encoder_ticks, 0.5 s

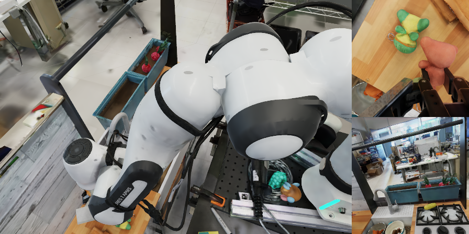R joints 28 58 -4 -93 8 151 69, 598 269 186, -1 1 -100, 77 64 0, 25. Camera 286 422 1017, 25 -55 -80, -91 -41 0
2363,2713,2002,993,2135,3767,2832,25

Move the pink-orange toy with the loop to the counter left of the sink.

2372,2798,1996,1088,2130,3762,2845,0
